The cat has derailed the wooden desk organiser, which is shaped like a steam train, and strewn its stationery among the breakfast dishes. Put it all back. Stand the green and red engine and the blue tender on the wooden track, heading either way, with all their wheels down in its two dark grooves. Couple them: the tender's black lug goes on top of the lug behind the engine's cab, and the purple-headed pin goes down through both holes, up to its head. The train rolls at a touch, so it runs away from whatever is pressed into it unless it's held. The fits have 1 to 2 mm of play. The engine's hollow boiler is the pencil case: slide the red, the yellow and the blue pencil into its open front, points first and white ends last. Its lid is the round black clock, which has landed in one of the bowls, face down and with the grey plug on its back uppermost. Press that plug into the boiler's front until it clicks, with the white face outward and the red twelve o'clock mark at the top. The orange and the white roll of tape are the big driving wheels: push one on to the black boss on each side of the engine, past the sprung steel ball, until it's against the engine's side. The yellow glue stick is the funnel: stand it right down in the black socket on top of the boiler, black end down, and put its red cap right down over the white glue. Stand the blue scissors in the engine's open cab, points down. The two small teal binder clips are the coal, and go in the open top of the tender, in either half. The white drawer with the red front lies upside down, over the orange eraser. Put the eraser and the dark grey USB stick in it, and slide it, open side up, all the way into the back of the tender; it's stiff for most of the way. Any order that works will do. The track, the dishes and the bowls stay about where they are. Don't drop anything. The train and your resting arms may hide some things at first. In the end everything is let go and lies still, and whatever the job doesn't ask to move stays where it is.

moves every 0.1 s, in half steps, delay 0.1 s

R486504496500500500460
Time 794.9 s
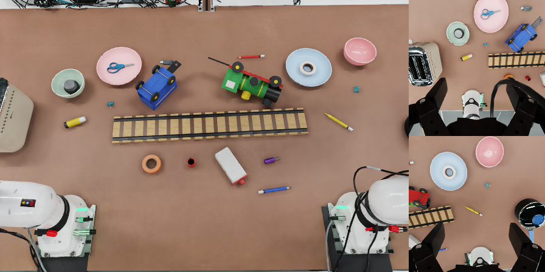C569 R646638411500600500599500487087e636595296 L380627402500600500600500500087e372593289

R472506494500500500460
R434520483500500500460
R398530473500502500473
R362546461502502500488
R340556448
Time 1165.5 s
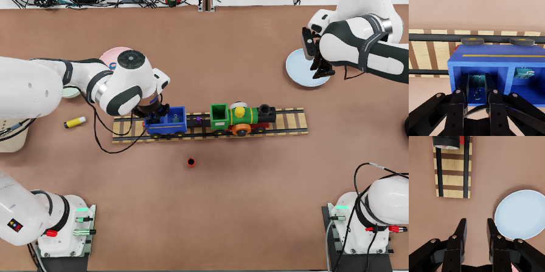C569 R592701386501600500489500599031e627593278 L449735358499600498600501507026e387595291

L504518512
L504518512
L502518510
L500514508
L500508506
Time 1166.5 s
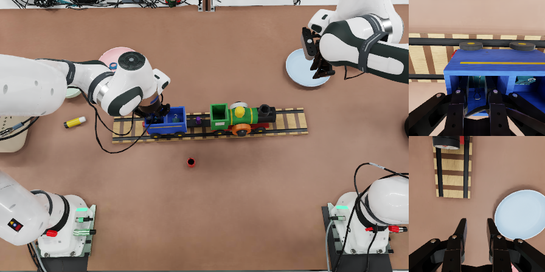C569 R592701386501600500489500599031e627593278 L450738360501600499600500507026e388596293

hold
L498498496
L498498496
L498498496
L498498496
L498498496498500502514
L498498496498500502508
L498498498498500500508
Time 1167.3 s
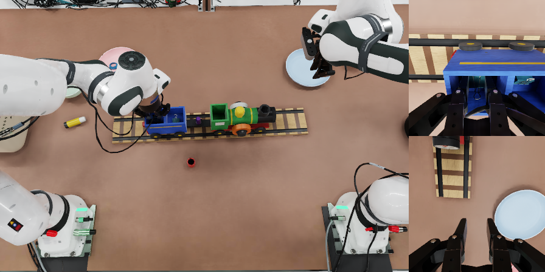C569 R592701386501600500489500599031e627593278 L450738360500600499600500507029e388596293

hold
hold
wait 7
L502494496
L502488496
L502476498
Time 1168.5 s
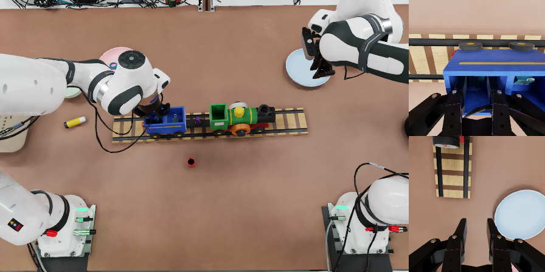C569 R592701386501600500489500599031e627593278 L450737360500600498600500506034e388596293

L500466498
L500458498
L498454498
L498454496
L498456496
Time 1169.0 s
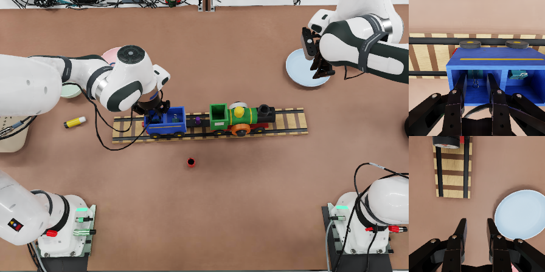C569 R592701386501600500489500599031e627593278 L450732360500600498600500506034e386595291

L496458496500502500500
L494458496
L478452500498510504500
L464446502498518508500
L428440505494534514510
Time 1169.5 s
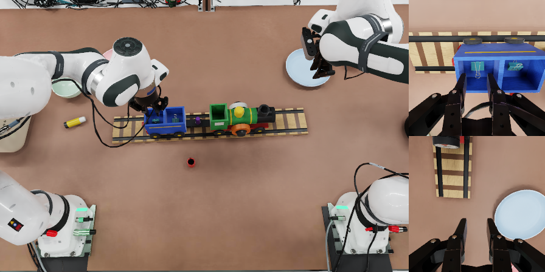C569 R592701386501600500489500599031e627593278 L449726360499600497600501504034e384594287

L400434511492546518510
L368444517490556522509
L350454523490560524500
L340474522486560524500
L340490522484560524500
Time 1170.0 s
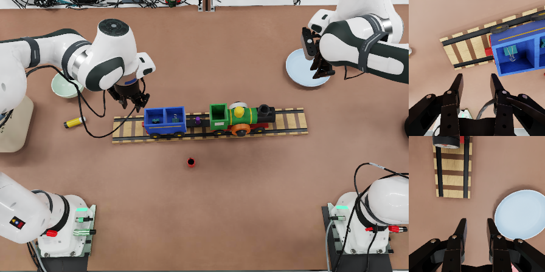C569 R592701386501600500489500599031e627593278 L433716361488599490596509475044e378592282

L340510520482560524500
L340524518480560524500
L342540516478560522500
L344554516476558522500
L352576519474556522500
